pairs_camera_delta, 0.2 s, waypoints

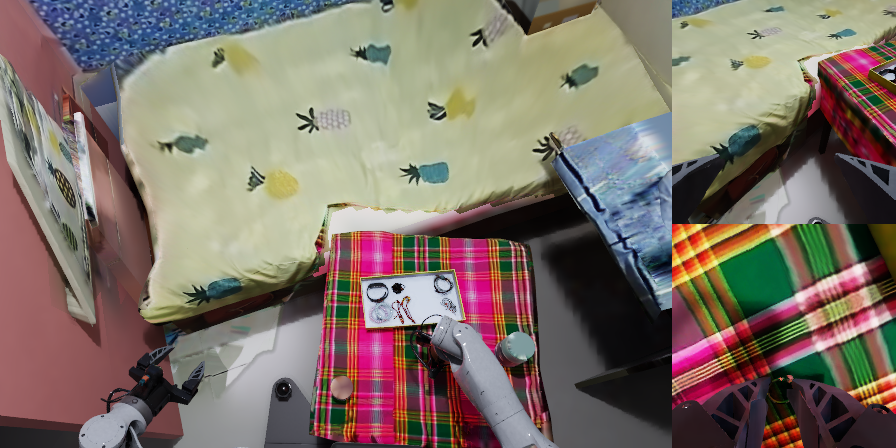R 287 379 1308, 1 44 90, 49 -79 37, 18. L -350 312 1084, 33 -41 85, 91 38 -17, 79. Camera 1357, -1 -44 -90

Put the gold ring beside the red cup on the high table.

R: position x=+1 y=-3 z=-7 grip=-6
